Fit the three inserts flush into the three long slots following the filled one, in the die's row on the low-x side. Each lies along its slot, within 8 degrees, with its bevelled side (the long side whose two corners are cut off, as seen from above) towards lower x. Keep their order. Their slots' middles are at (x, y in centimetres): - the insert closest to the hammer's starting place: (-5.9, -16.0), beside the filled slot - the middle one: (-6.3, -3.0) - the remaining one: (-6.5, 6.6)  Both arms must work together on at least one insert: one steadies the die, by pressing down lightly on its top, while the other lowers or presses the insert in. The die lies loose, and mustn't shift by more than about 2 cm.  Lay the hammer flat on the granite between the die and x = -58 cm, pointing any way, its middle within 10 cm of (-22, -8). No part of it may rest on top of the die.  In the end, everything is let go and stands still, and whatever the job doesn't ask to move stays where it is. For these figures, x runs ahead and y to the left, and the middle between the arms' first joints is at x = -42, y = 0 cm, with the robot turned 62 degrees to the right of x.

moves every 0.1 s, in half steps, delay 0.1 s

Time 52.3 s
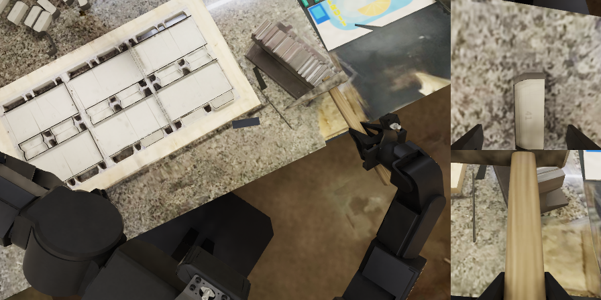C584 R569681281452563561580503560026e594679182 L420707232512598483417501445058e368614284

R371484449508448499490e522474492 L498506500
R371488449507444497490
R369484461508442499490
R361486470510440500490
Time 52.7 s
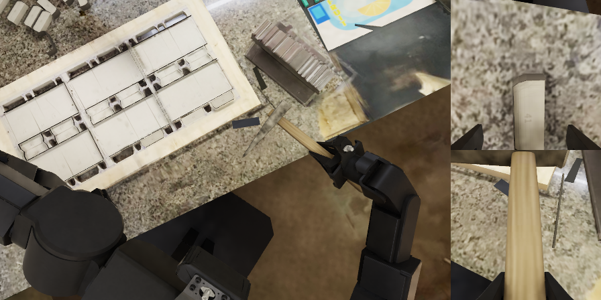C584 R548684271435564541556504583026e595677183 L420707232512598483417501445058e369615285

R356488477511440504490e497486575
R356492479510442504490e495482588 Le506498509
R364498478506442499490 Le506498509
R357498481506440503490
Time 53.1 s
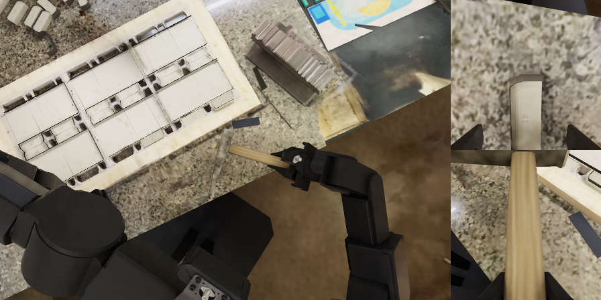C584 R518688264423564510514502599026e591676199 L419707231511598481417499445058e369615286

R355498483505440507490 L505502507
R376508488503446505490e451486615 L503500507
R394514490502450502490e450476611 L503500505
R431526500502468498490 L501500504
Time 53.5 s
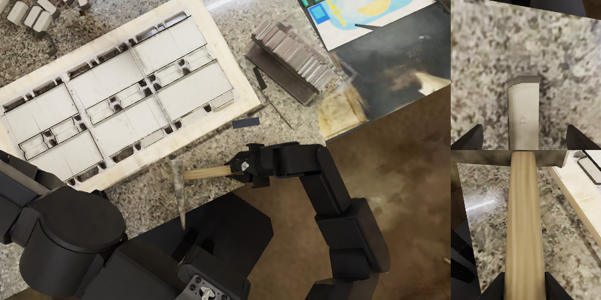C584 R495693259424563482477500597026e582678214 L419707231511598482417499444058e370615286

R450528505502488502490 L503500505
R475536504 L501500504
R484540501 L501500504
R488528510501500506490e478522496 L501500504
